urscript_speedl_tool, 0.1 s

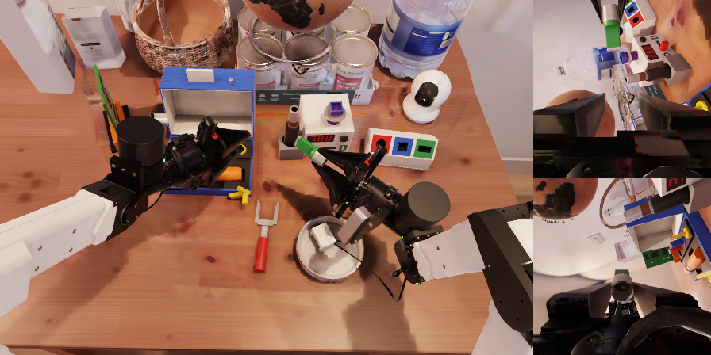R 99 610 384, -78 -9 62, -30 93 -24, 26. L -35 588 399, 78 28 55, -29 95 -7, 37. Camera 778, 1 87 49, 100 -1 0

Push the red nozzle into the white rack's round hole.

speedl(in_tool([0.132, -0.055, -0.114, 0.40, 1.05, 1.07]), a=5) # right
rq_move(213) # right
speedl(in_tool([-0.070, 0.142, -0.008, -0.95, -0.48, 1.17]), a=5) # left
rq_move(159) # left
